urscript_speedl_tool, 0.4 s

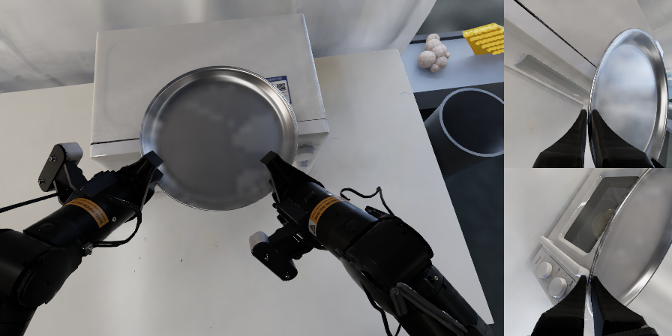R 41 471 143, -36 75 56, -57 -65 50, 5. L -154 467 155, 28 72 64, 66 -63 42, 5. Camera 781, 0 94 34, 100 0 0

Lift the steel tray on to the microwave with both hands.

speedl(in_tool([-0.083, 0.072, 0.091, 0.05, 0.05, 0.01]), a=5) # right
rq_move(255) # right
speedl(in_tool([0.095, 0.039, 0.094, 0.05, -0.04, -0.04]), a=5) # left
rq_move(255) # left
